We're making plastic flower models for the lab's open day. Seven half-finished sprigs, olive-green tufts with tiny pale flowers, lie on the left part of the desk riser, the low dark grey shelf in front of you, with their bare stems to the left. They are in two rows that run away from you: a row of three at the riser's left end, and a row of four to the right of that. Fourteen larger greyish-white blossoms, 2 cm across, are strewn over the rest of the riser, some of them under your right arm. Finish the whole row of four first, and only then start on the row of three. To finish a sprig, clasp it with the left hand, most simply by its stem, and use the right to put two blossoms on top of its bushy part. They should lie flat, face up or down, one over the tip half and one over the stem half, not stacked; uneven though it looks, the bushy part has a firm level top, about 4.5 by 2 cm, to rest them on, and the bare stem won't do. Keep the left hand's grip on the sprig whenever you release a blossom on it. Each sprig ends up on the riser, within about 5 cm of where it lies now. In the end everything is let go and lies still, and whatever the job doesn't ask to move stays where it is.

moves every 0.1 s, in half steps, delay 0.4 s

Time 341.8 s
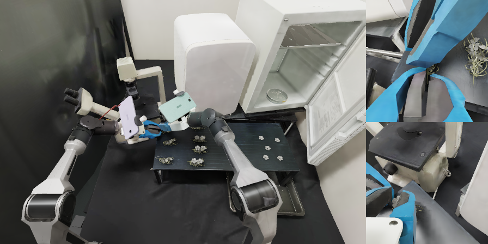C548 R475655386441561553571508570018 L473661382576554537528525407002

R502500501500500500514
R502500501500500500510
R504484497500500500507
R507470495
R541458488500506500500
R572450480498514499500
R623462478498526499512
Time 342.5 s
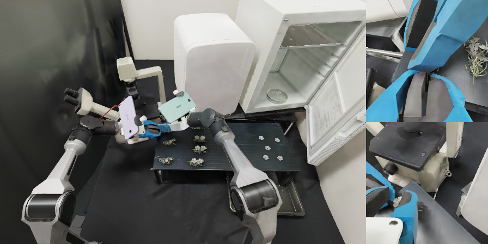C548 R475655386441561553571508570027 L473661382576554537528525407002

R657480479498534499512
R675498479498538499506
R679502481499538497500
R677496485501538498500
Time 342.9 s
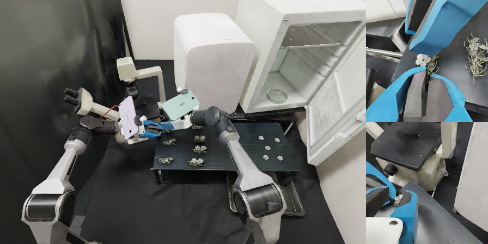C548 R483648384444561556575509566033 L473661382576554537528525407002

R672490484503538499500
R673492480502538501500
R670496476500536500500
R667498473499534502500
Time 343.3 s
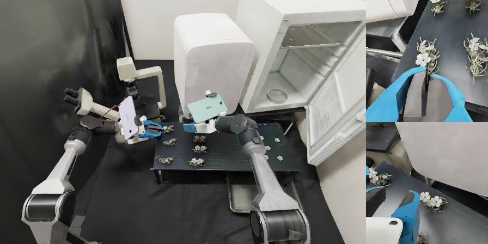C548 R512649381458563566587509548038 L473661382576554537528525407002

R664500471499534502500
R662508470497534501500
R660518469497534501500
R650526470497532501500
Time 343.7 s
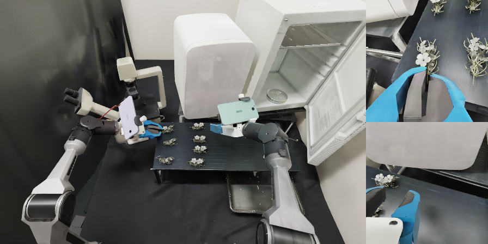C548 R542649379474562574596509526038 L473661382576554537528525407002

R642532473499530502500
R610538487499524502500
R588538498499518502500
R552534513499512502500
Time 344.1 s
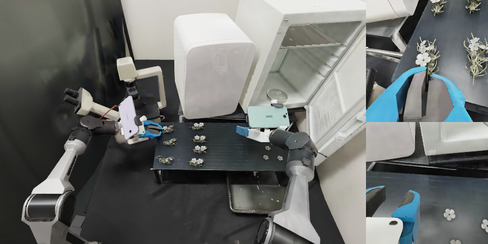C548 R570651374490562578599509506038 L473661382576554537528525407002

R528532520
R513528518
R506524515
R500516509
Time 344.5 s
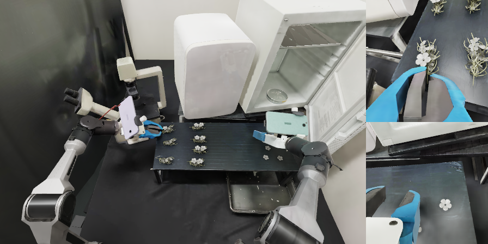C548 R585657373499563578599509494038 L473661382576554537528525407002

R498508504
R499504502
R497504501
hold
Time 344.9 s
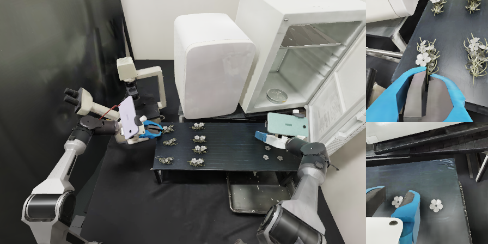C548 R588661376500563578599510492038 L473661382576554537528525407002

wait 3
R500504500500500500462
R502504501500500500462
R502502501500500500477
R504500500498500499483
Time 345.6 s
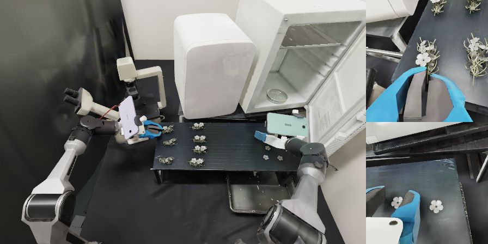C548 R587661376500563578599510492038 L473661382576554537528525407002

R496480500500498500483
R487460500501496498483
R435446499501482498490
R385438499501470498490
